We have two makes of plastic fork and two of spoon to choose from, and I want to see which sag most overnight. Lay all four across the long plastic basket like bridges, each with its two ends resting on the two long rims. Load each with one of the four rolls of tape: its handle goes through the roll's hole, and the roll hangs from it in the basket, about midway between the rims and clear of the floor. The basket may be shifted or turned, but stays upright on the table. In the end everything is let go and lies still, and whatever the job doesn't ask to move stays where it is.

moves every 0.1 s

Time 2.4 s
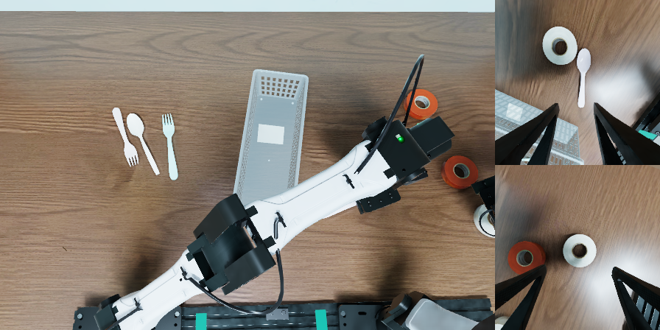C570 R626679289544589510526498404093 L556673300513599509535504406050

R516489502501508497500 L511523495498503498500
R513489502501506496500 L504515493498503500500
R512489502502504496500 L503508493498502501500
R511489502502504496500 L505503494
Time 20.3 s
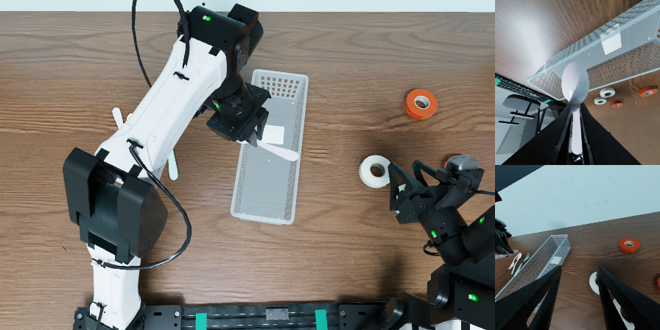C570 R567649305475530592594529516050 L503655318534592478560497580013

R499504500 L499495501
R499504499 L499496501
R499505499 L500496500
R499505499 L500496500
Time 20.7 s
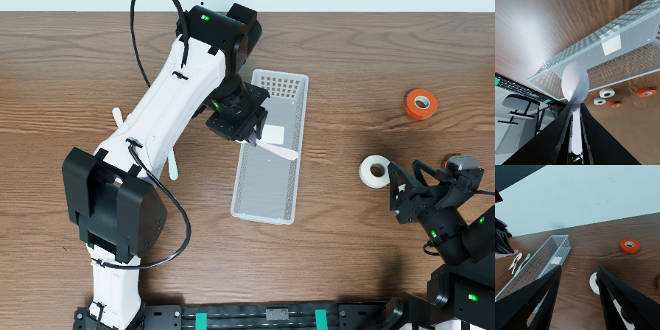C570 R567649305475530592594529516050 L503655318534592478559497581013

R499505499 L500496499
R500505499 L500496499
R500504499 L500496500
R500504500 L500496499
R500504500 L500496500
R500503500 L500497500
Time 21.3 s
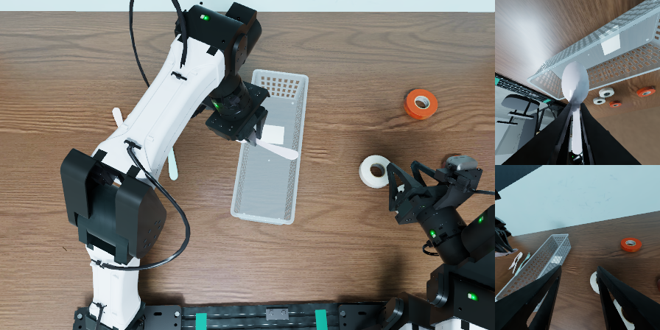C570 R567650305474531592594530516050 L503654318534592479559497581013

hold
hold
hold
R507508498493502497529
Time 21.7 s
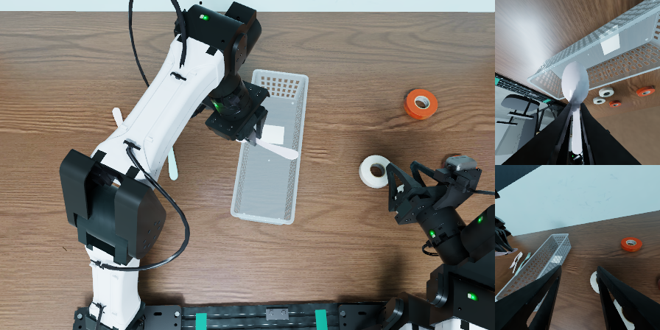C570 R567651305474533591594531516057 L503654318534592479559496581013

R513517497487504495529
R528527495476508487527
R543528496471511480514
R554532496467512474506
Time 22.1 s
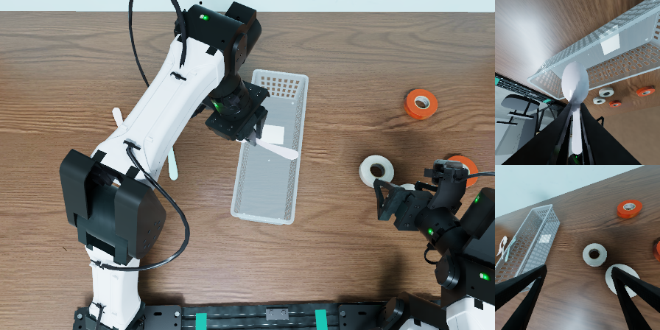C570 R570664301478559577595532503091 L503654318534592479559496581013

R559536495464512471500
R552527497471510473500
R544517498479508477500
R531501502490505483500
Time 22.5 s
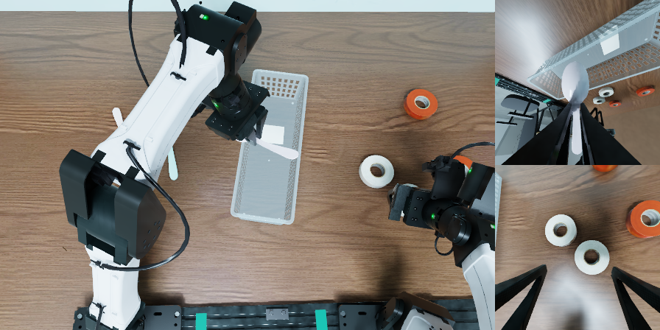C570 R583680298500588547599508485091 L503654318534592479559496581013

R521494504497503489500
R513489506501501492500
R510488507502500494500
R508488507502500495500
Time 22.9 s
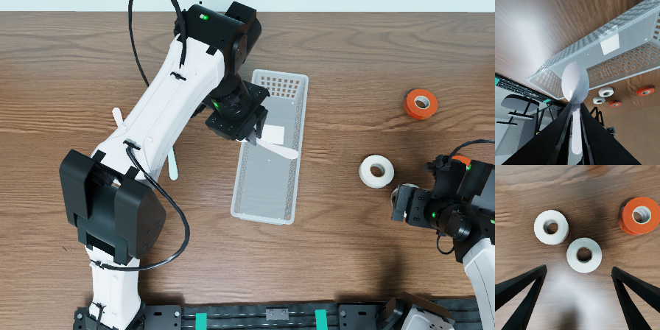C570 R586680297505589545599503484091 L503654318534592479559496581013

R508488507502500496500
R506491506502500497500
R503495503
R502498501
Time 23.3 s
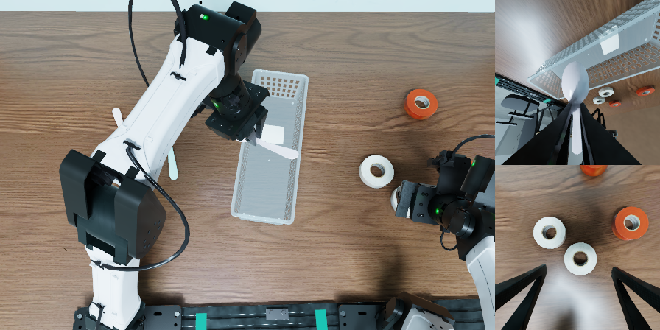C570 R587678299507588546599500484091 L503654318534592479559496581013

hold
hold
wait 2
R500506500
R500512500
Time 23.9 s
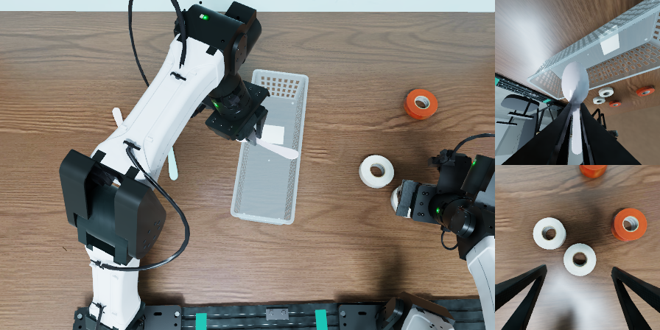C570 R588677300508588547599500485091 L503654318534592479559496581013

R501524501
R499538497
R496550491496500502500
R495552488495500503500
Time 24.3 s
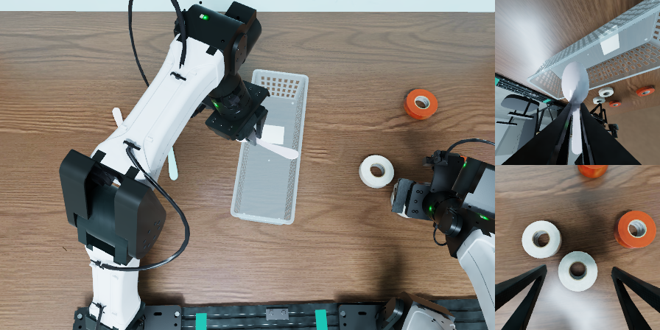C570 R589686303509586550599499485091 L503654318534592479559496581013

R496543491495500503500
R497534494495500502500
R497522494497500502500
R496515490497500502500
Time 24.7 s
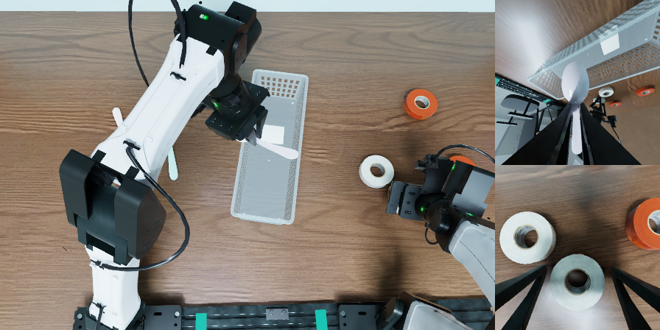C570 R589693304508587549599499485091 L503654318534592479559496581013

R495512489497500502500
R496510490497500501500
R496510490
R496510490
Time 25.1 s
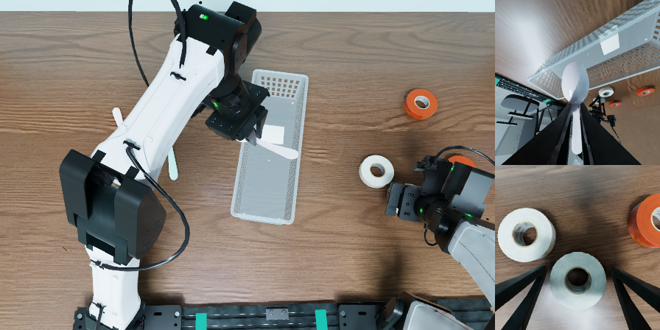C570 R589694303508588548599499485091 L503654318534592479559496581013

R496508492
R497505495
R499502498
hold
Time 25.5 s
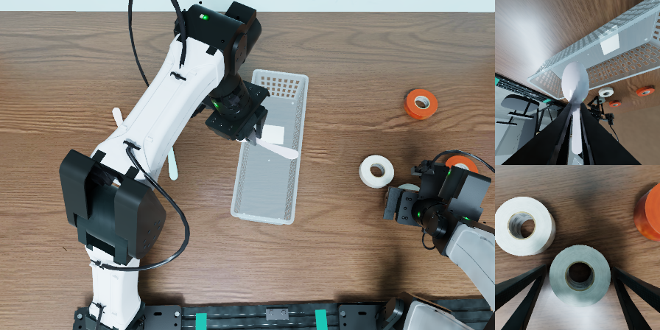C570 R588696301507588546599500485091 L503654318534592479559496581013

hold
hold
R500500500500500501460
R500500500500500501460
R500500500500500500478
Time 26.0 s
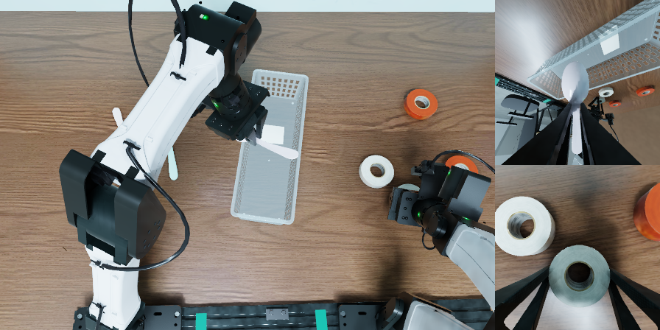C570 R588696301507588546599500485073 L503654318534592479559496581013

R500500500500500500478
R500500500500500500478
R499491500 L498502500499498500490
R499482500 L496504500499496499490
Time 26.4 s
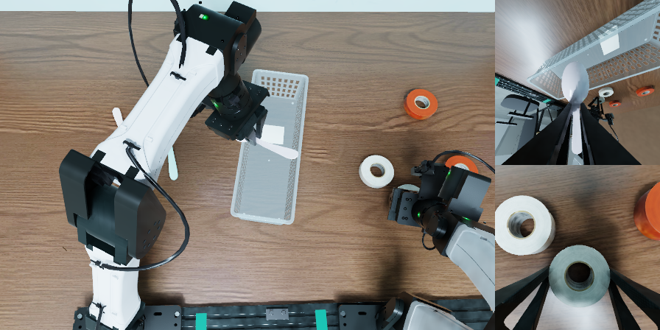C570 R588696300507589545599500485073 L503654318534592480558496581013

R492462503504496502490 L492509499497491499490
R488444511510492503490 L489513497494486498490
R475430523521484505490 L488514495492483498490
R461427527527477509490 L488514495492482497490
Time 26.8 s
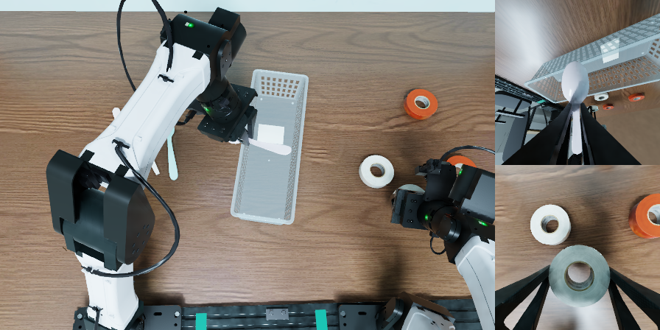C570 R584686298502589546599504489073 L499657319538591482550497587013

R442433523530468513490 L491511495493485498490
R428436521532462517490 L494508493493487498490
R420437519534458519490 L498505494495492499490
R417437515534456520490 L500503494496495499490
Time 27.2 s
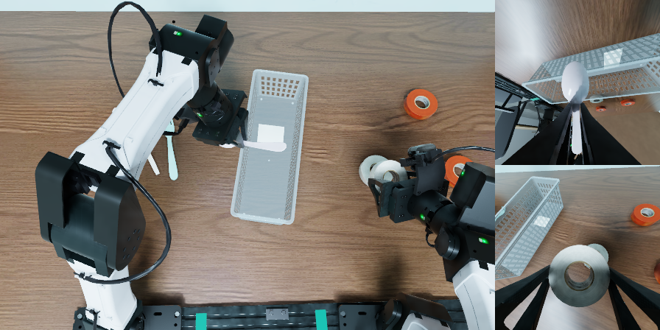C570 R564666307468565569594515529073 L497660319541589483538500592013

R414442506532455521490 L500502495497497499490
R414447499529455521490 L500502495498498499490
R416451494525456521490 L500502495498498499490
R420456492521457521490 L500502495498498499490
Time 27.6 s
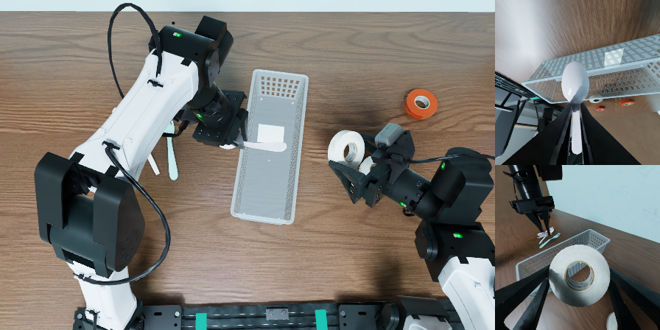C570 R539648313429528565569506573073 L497660319542589483537500593013

R433466489515462518490 L500501496
R445475487508468515490 L500501498
R462484488503477510490
R474486491500483507490
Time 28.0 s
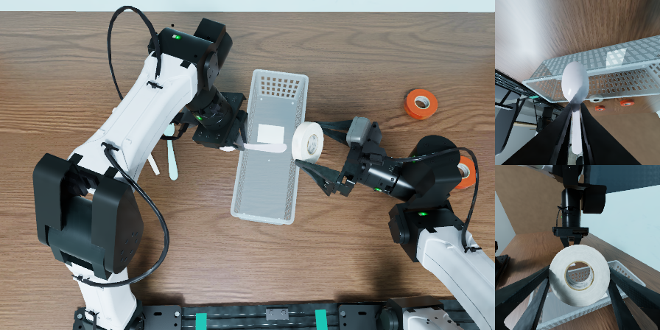C570 R523641312410509543543501590073 L497660318543589482536501593013

R486487494500490504490
R491486497501493503490
R494484498503495502490
R495485499503496502490
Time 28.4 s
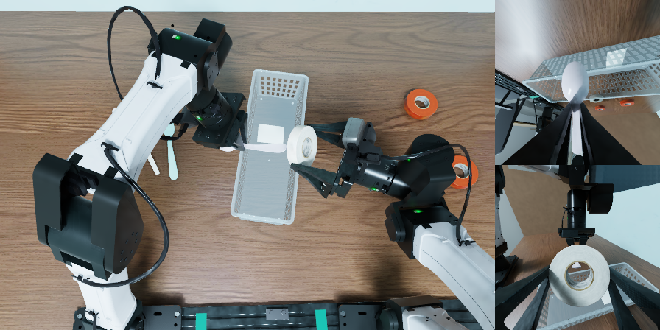C570 R521642311408508539539504592073 L497660318543589482536501593013

R495485500503497502490
R495485500503497502490
R497489500
R498493500
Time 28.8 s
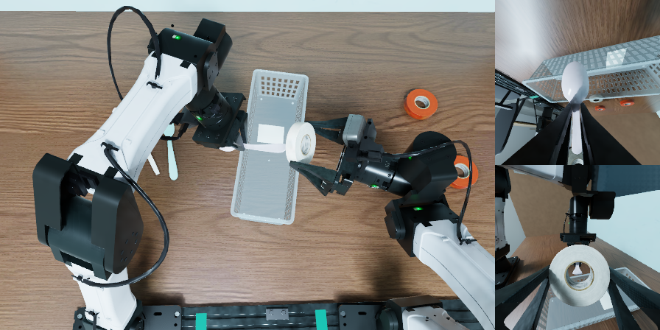C570 R520639311407506537537502593073 L497660318543589482536501593013

R499497500
hold
hold
hold
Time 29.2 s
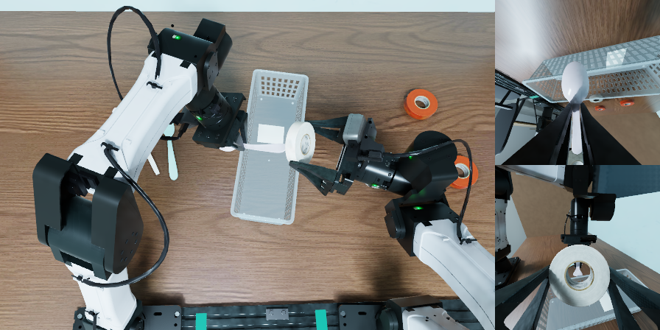C570 R520638310407505536536502593073 L497660318543589482536501593013

hold
R498505500
R495511500
R494518500
R494525499496502499490
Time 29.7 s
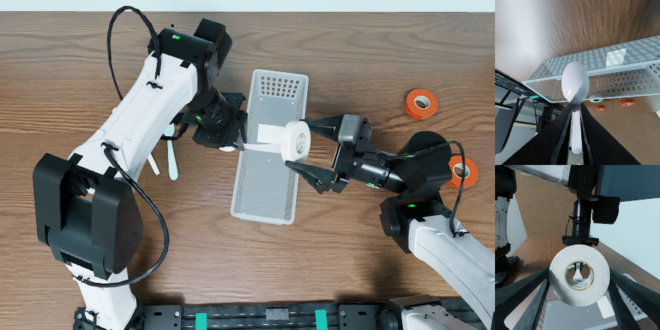C570 R518638311406503534534498594073 L497660318543589482536501593013

R498524498495502499490
R501519498495503499490
R503514499496504499490
R503513499496504499490
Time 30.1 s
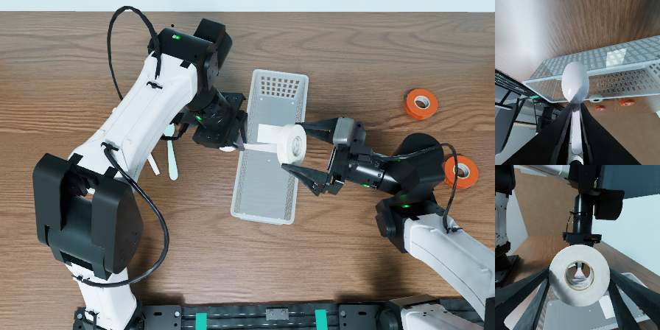C570 R517641310406504533533499594073 L497660318543589482536501593013

R503513498496503499490
R503512498496503499490
R502509499497503499490
R502505500
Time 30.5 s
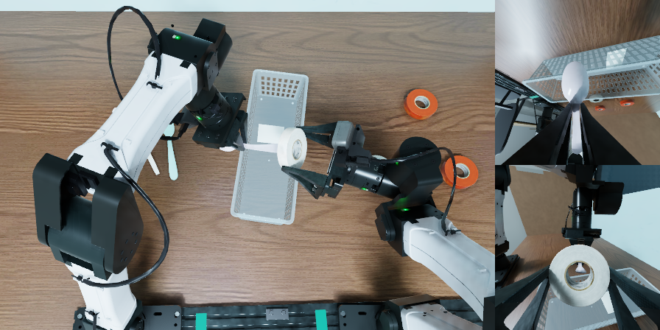C570 R517643310407505535536502593073 L497660318543589482536501593013

R501502500
hold
hold
R500498498
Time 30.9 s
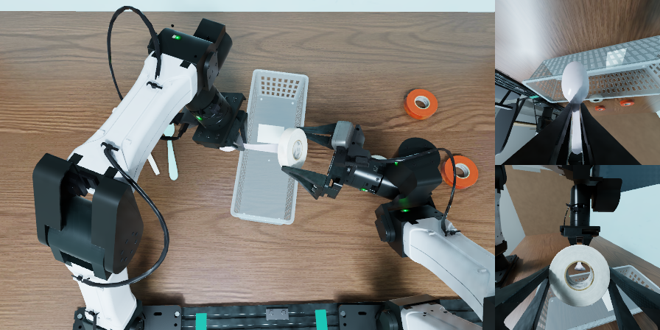C570 R517644310407506537537503593073 L497660318543589482536501593013

R500498498
hold
hold
R499500500
R498500501
